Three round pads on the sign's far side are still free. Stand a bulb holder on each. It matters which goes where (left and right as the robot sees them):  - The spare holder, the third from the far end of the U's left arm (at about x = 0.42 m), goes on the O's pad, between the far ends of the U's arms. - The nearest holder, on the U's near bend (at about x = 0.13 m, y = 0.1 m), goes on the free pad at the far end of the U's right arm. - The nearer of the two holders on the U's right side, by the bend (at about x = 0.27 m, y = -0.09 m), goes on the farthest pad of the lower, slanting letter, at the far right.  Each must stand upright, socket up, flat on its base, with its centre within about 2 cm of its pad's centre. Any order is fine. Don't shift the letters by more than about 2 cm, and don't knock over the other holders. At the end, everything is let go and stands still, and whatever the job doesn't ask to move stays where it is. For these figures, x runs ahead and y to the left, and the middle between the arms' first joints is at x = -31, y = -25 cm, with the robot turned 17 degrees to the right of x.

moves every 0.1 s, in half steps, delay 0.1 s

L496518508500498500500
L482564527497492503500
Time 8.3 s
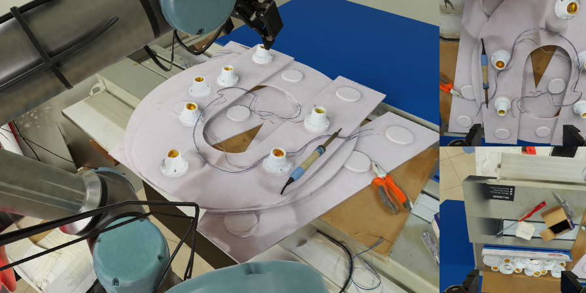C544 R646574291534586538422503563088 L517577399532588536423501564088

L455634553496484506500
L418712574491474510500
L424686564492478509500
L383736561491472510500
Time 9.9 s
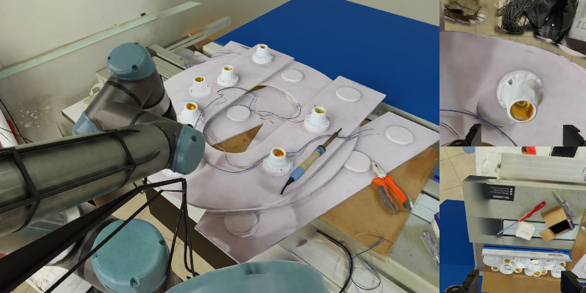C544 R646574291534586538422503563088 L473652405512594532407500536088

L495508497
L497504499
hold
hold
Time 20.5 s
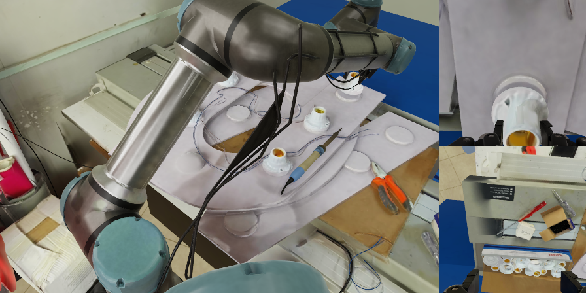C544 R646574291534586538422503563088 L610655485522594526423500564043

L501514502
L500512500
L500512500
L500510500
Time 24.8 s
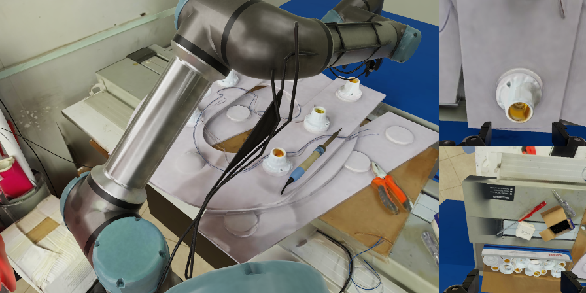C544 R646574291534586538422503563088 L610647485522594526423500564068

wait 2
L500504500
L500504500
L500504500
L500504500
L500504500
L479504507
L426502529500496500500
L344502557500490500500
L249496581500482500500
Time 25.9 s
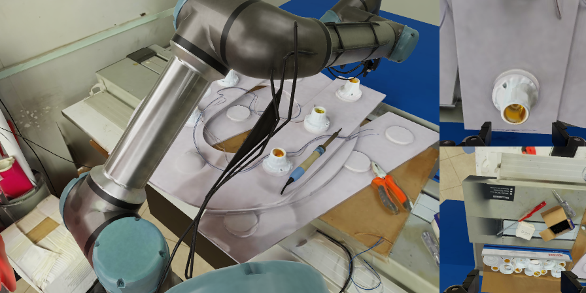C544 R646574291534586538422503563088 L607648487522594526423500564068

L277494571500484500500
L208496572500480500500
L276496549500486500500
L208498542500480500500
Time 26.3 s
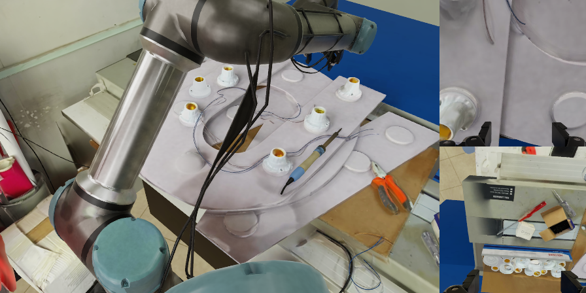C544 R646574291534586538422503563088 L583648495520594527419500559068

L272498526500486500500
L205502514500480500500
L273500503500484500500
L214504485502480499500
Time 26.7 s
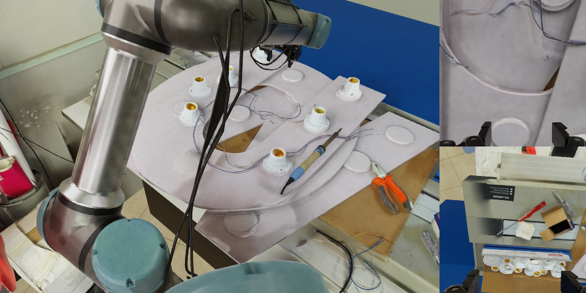C544 R646574291534586538422503563088 L552649500518594528415500553068

L283502483502486499500
L240506463502482499500
L230508444502482499500
L283506451502484499500
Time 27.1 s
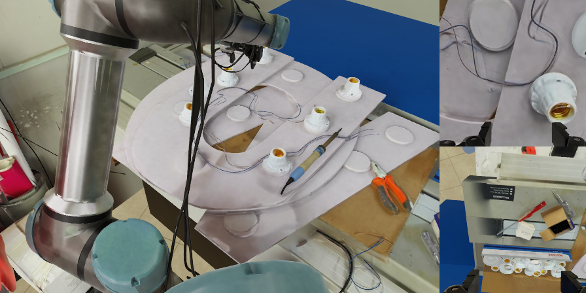C544 R646574291534586538422503563088 L518650499515594530411500546068

L297508442502486499500
L346506451502488499500
L392504463500492500500
L435500476
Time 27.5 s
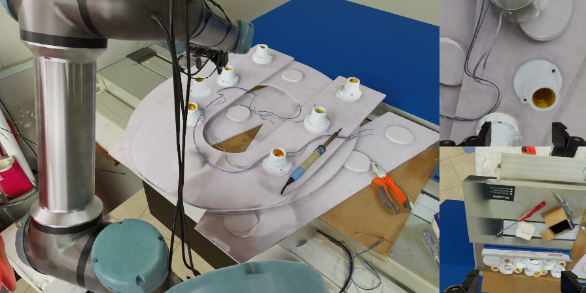C544 R646574291534586538422503563088 L492651492513594531408500540068

L466498486
L483496493
L492496496
L497496497
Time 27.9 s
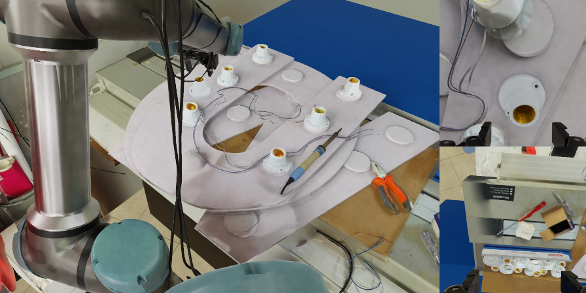C544 R646574291534586538422503563088 L486652490513594531408500539068

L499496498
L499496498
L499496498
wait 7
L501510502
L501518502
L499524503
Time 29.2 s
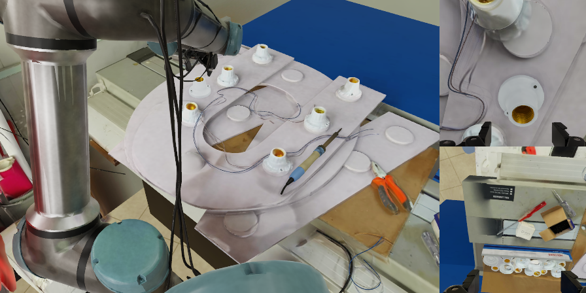C544 R646574291534586538422503563088 L486651490513594531408500539068

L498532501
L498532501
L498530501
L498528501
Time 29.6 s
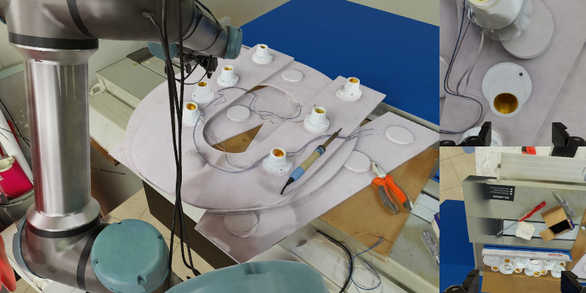C544 R646574291534586538422503563088 L486654490513594532408500539068

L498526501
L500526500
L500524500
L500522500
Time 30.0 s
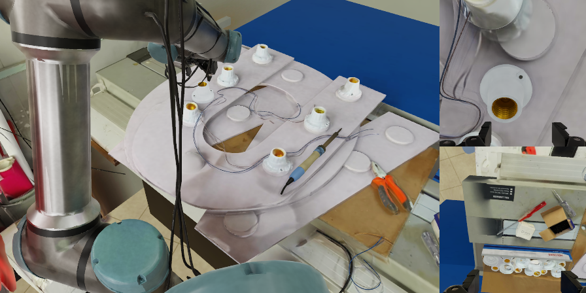C544 R646574291534586538422503563088 L486656490513594532408500539068

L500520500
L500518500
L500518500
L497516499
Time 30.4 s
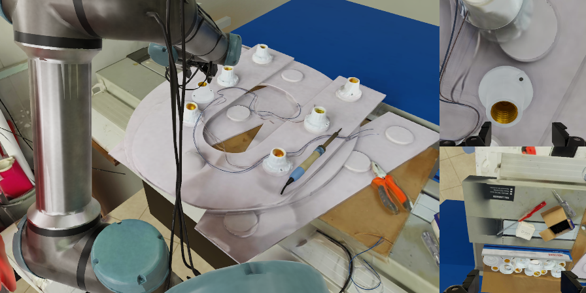C544 R646574291534586538422503563088 L486658490513594532408500539068

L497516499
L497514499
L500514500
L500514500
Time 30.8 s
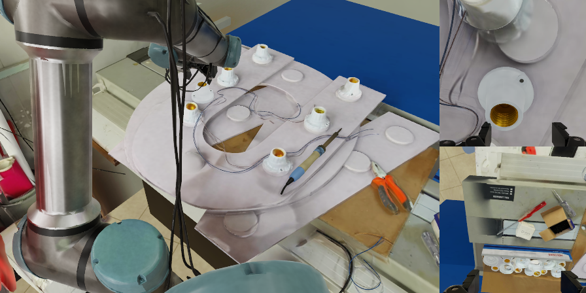C544 R646574291534586538422503563088 L486659490513594532408500539068

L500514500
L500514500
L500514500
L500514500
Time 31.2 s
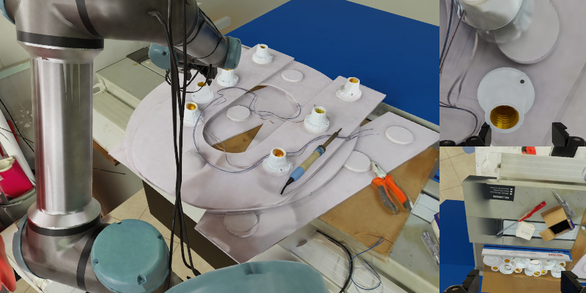C544 R646574291534586538422503563088 L486660490513594532408500539068

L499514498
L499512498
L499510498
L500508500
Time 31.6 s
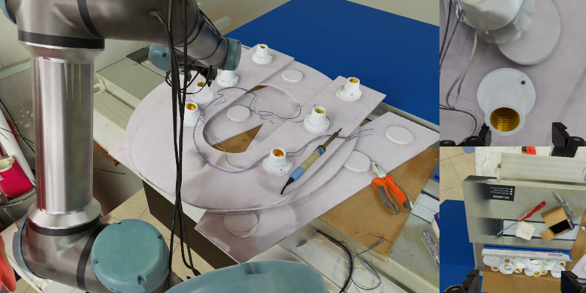C544 R646574291534586538422503563088 L486661490513594532408500539068

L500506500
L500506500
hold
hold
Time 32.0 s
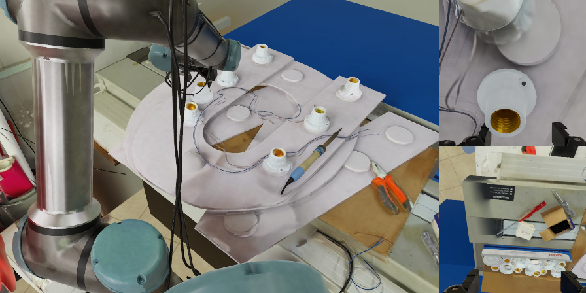C544 R646574291534586538422503563088 L486662490513594531408500539068

hold
L504502494
L509502490
L513502487
L516500486
L516496486
L514496487
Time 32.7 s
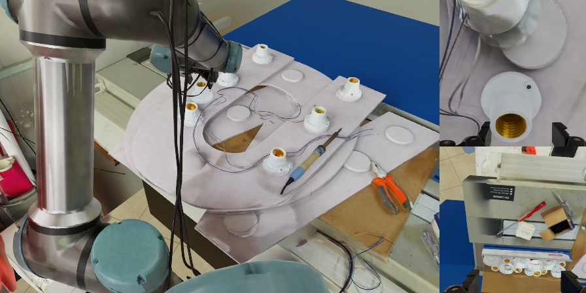C544 R646574291534586538422503563088 L487663489513594531408500539068

L510496486
L506496487
L502496489
L501496489
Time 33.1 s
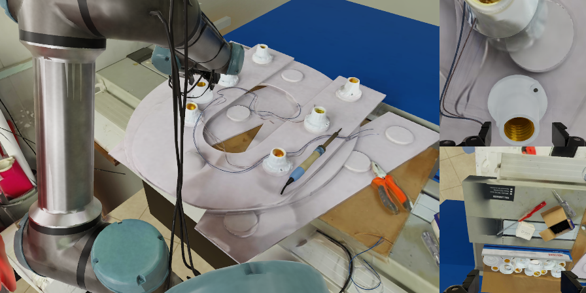C544 R646574291534586538422503563088 L488663487513594531408500539068

L501496489
L499496490
L499496490
L499496490
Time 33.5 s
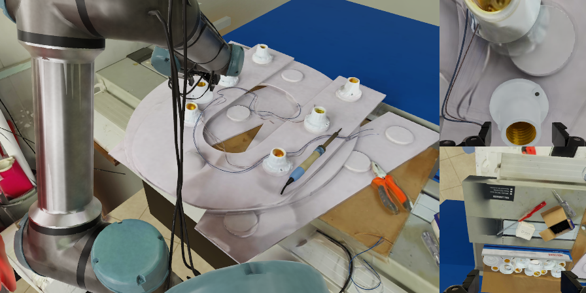C544 R646574291534586538422503563088 L488663486513594531408500539068

L499496492
L499496492
L499496492
L499496492
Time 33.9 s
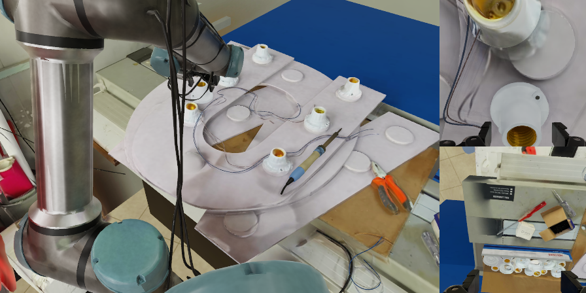C544 R646574291534586538422503563088 L488663485513594531408500539068

L499496492
L499496492
L499496492
L499496492
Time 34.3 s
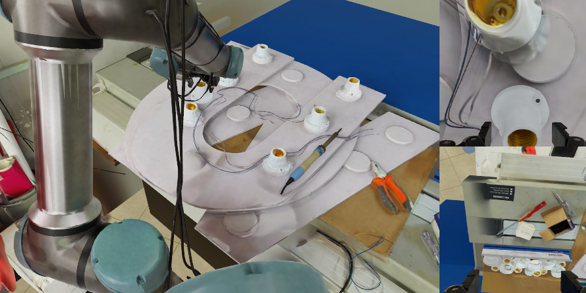C544 R646574291534586538422503563088 L487663484513594531408500539068

L500496494
L501496496
L501496497
hold
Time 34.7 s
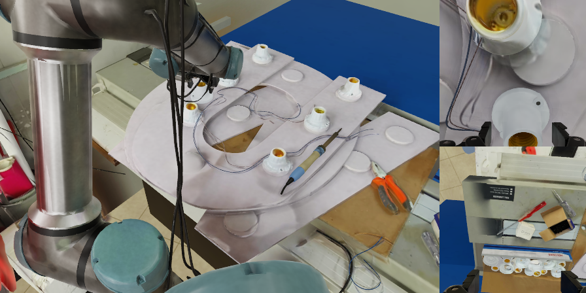C544 R646574291534586538422503563088 L487663483513594531408500539068

hold
hold
hold
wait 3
L501502502500500500460
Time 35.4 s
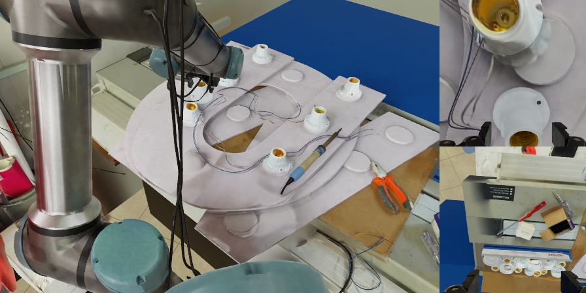C544 R646574291534586538422503563088 L488662483513594531408500539068

L501500502500500500460
L501500502500500500460
hold
L500500500500500500466
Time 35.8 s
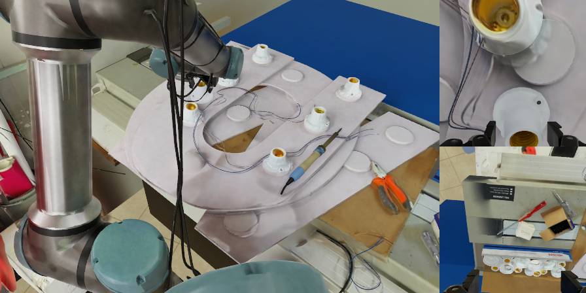C544 R646574291534586538422503563088 L488662483513594531408500539059

L500500500500500500480
L500488500500500500483
L500476500500500500483
L500464500500500500483
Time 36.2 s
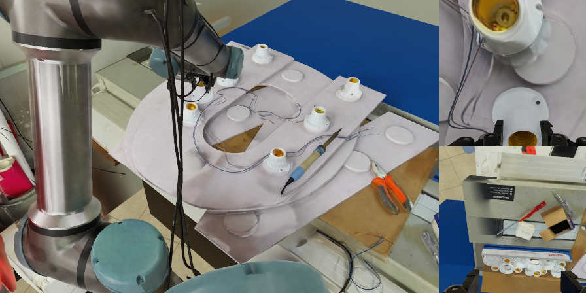C544 R646574291534586538422503563088 L488662483513594531408500539043

L500456500
L500452500
L500450500
L500456500
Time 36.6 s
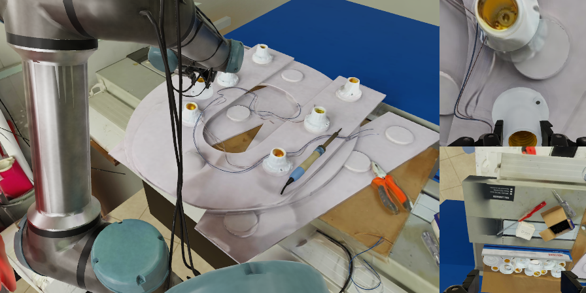C544 R646574291534586538422503563088 L488657483513594531408500539043

L500456500
L500456500
L500454500
L500452500
